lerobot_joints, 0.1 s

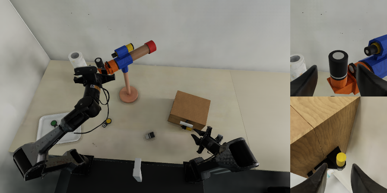R joints -68 98 -14 66 65 -42, 200 -316 81, 68 53 -50, -68 22 -70, 31. L joints -43 71 -71 69 53 -75, 352 197 439, 96 14 -23, 15 -99 2, 51. Camera -97 -41 1021, 48 2 -88, 6 -100 1
{"right_j1.pos": -67.9, "right_j2.pos": 98.4, "right_j3.pos": -13.8, "right_j4.pos": 66.3, "right_j5.pos": 64.5, "right_j6.pos": -42.3, "right_grip.pos": 31, "left_j1.pos": -43.0, "left_j2.pos": 70.7, "left_j3.pos": -71.3, "left_j4.pos": 68.6, "left_j5.pos": 53.4, "left_j6.pos": -74.6, "left_grip.pos": 51}

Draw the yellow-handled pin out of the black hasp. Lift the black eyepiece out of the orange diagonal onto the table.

{"right_j1.pos": -60.9, "right_j2.pos": 102.9, "right_j3.pos": -12.5, "right_j4.pos": 75.7, "right_j5.pos": 61.6, "right_j6.pos": -47.9, "right_grip.pos": 30, "left_j1.pos": -39.1, "left_j2.pos": 72.7, "left_j3.pos": -72.4, "left_j4.pos": 66.8, "left_j5.pos": 49.0, "left_j6.pos": -73.4, "left_grip.pos": 51}
